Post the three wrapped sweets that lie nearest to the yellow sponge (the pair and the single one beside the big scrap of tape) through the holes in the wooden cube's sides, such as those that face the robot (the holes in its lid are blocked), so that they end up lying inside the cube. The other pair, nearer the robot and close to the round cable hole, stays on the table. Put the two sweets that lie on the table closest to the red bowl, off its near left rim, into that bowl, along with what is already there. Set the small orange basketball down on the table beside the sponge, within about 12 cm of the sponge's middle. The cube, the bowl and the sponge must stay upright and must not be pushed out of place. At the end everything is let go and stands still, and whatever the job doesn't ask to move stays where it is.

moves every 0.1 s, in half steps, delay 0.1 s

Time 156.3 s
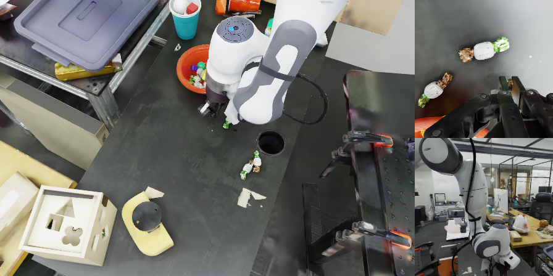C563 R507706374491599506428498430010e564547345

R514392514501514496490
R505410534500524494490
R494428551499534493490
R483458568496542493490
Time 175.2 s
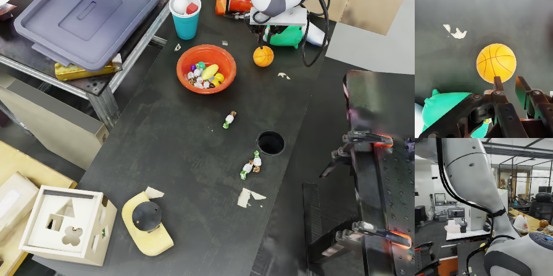C563 R544691426502600499400502506022e582540360

R504494510
R504494510
R499494507
R494494506
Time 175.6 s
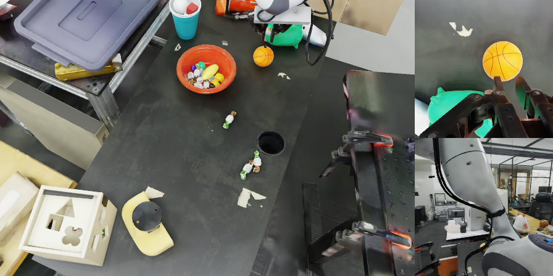C563 R546690427502600499400502506022e583539361

R489494506
R487496504
R486496506
R490496504
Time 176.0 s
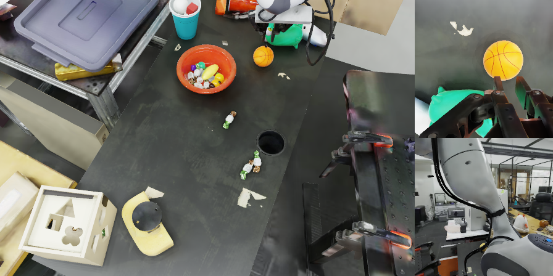C563 R546690427501600499400501506022e584539361

R496498504
hold
hold
hold
